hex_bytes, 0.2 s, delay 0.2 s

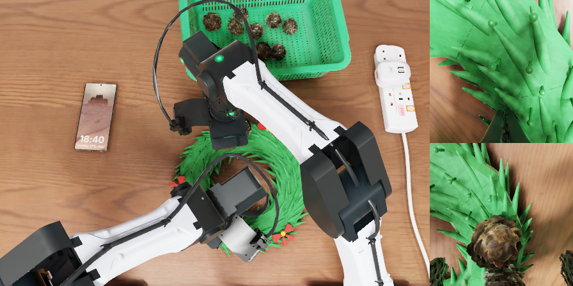R 28 827 311, 1 100 0, -17 0 99, 84. L 34 855 133, 22 97 13, -64 25 -73, 0. Camera 899, 1 95 32, 100 -1 0

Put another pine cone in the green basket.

7F97FF805800800800191800800800800800800FFF
